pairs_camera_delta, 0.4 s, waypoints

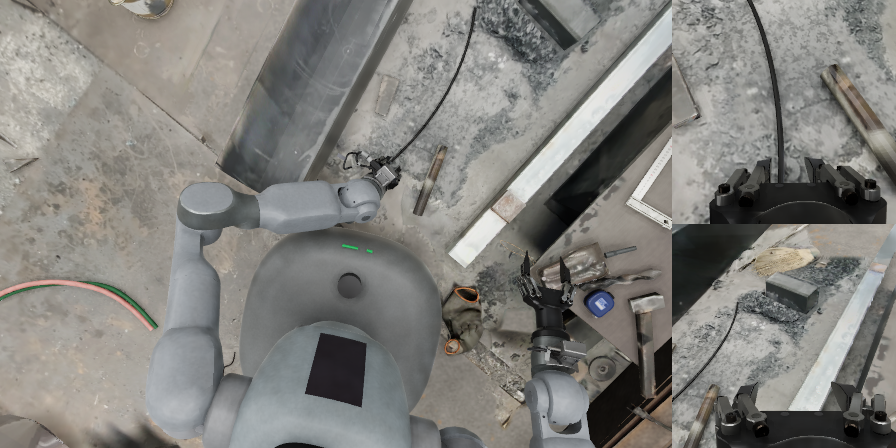R 460 74 935, 18 -84 51, 98 18 -5, 73. L 171 -179 1236, 39 -43 82, 69 72 5, 33. Camera 1101, -8 14 -99

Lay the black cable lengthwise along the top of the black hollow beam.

R: position x=-1 y=-1 z=+0 rotation rx=+0.2 ry=-0.2 rz=+0.1 grip=+1 | L: position x=+7 y=-13 z=+29 rotation rx=-0.5 ry=-0.5 rz=-0.4 grip=-1
